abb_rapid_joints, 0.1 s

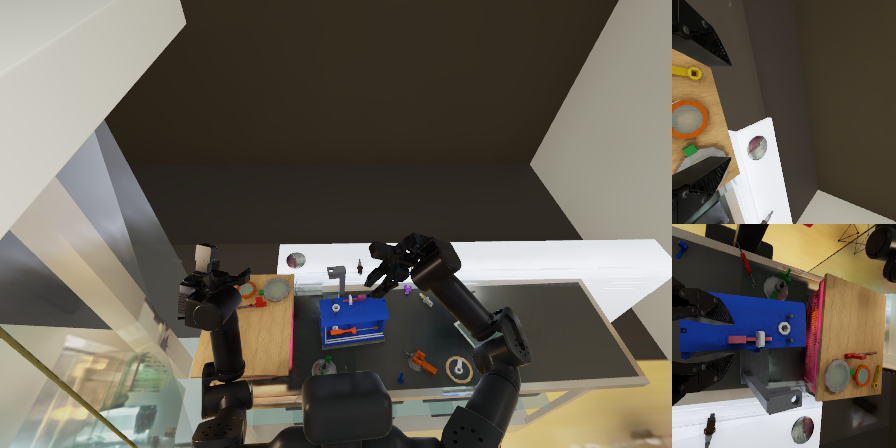R joints -73 -43 53 -96 -7 42 93, 502 -125 232, -6 50 -86, 99 12 0, 37. L joints -39 10 7 -111 -68 79 -94, 592 324 251, 79 -25 -56, -29 -96 2, 103. Camera -85 24 1179, 68 -4 -73, -3 -100 2
T_ROB_R: MoveAbsJ [-73.1,-42.8,52.6,-95.8,-7.5,42.4,92.8], vmax, fine, tool0;
T_ROB_R: g_MoveTo 36.6;
T_ROB_L: MoveAbsJ [-39.1,9.8,6.6,-111.2,-68.2,78.9,-94.1], vmax, fine, tool0;
T_ROB_L: g_MoveTo 103.0;

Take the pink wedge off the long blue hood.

T_ROB_R: MoveAbsJ [-72.5,-42.6,52.9,-95.8,-7.3,42.2,91.9], vmax, fine, tool0;
T_ROB_R: g_MoveTo 35.9;
